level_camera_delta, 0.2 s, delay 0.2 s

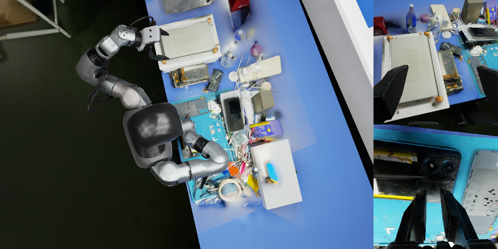R -6 1194 41, 1 100 -1, -27 1 96, 14. L -84 952 327, 82 57 -1, 0 -3 -100, 82. Camera 1225, -1 100 5, 100 1 0

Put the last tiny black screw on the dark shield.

R521452487500501501524 L500500500
